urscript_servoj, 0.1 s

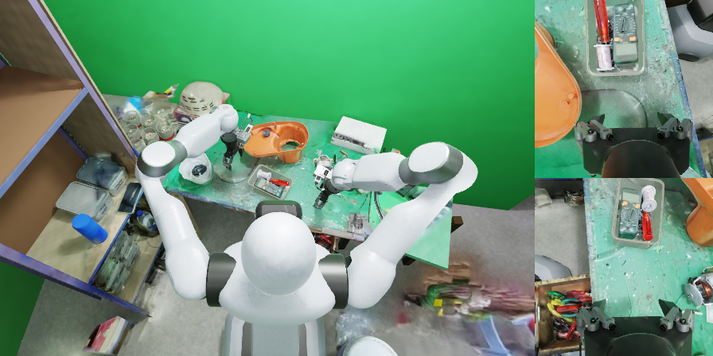R joints 76 58 -134 117 92 -20 -11, 425 -178 135, 23 20 -95, 92 -38 14, 89. L joints -40 -62 90 -64 -22 2 70, 597 175 132, -2 -4 -100, -88 47 0, 89. Camera -199 14 1310, 52 1 -85, 1 -100 -1
servoj([1.3190, 1.0174, -2.3379, 2.0445, 1.6098, -0.3544, -0.1980]) # right
rq_move(2) # right
servoj([-0.6927, -1.0851, 1.5670, -1.1130, -0.3861, 0.0375, 1.2297]) # left
rq_move(1) # left

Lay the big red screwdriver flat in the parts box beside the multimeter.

halt
